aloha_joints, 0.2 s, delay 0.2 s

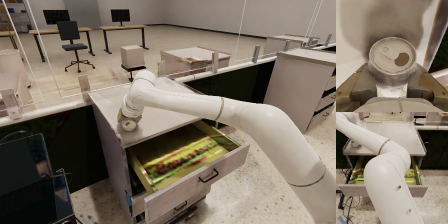R joints 35 43 33 34 -52 80 -109, 818 243 794, 57 6 -82, 22 95 23, 58. Camera 129 490 1244, 71 -49 -50, -57 -82 0
[0.608, 0.746, 0.584, 0.601, -0.903, 1.391, -1.896, 0.36]

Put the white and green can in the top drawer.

[0.608, 0.746, 0.584, 0.600, -0.903, 1.392, -1.896, 0.30]
